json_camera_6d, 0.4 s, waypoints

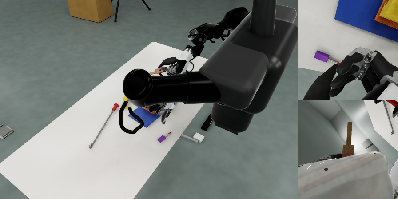R 45 -132 1089, -98 15 -10, 15 99 -1, 21, tips -36 125 220, -31 162 204, -40 120 158, -60 125 150, -80 130 142. L 74 95 1096, 12 82 56, 38 -56 74, 43, tips 36 116 225, 30 174 207, 41 123 159, 61 128 151, 82 134 144. Camera 841, 0 -76 -65
{"right": {"position": [0.045, -0.132, 1.089], "rotation": [-0.102, 0.025, 0.995, 0.152, 0.988, -0.009], "gripper": 0.021, "thumb": [-0.036, 0.125, 0.220], "index": [-0.031, 0.162, 0.204], "middle": [-0.040, 0.120, 0.158], "ring": [-0.060, 0.125, 0.150], "little": [-0.080, 0.130, 0.142]}, "left": {"position": [0.074, 0.095, 1.096], "rotation": [-0.915, -0.123, 0.385, 0.385, -0.557, 0.736], "gripper": 0.043, "thumb": [0.036, 0.116, 0.225], "index": [0.030, 0.174, 0.207], "middle": [0.041, 0.123, 0.159], "ring": [0.061, 0.128, 0.151], "little": [0.082, 0.134, 0.144]}}

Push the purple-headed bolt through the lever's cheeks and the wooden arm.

{"right": {"position": [0.045, -0.132, 1.089], "rotation": [-0.102, 0.024, 0.994, 0.153, 0.988, -0.008], "gripper": 0.000, "thumb": [-0.036, 0.125, 0.220], "index": [-0.031, 0.162, 0.204], "middle": [-0.040, 0.120, 0.158], "ring": [-0.060, 0.125, 0.150], "little": [-0.080, 0.130, 0.142]}, "left": {"position": [0.080, 0.138, 1.064], "rotation": [-0.894, -0.175, 0.413, 0.445, -0.473, 0.761], "gripper": 0.049, "thumb": [0.036, 0.116, 0.224], "index": [0.030, 0.173, 0.207], "middle": [0.041, 0.123, 0.159], "ring": [0.061, 0.128, 0.151], "little": [0.082, 0.134, 0.144]}}
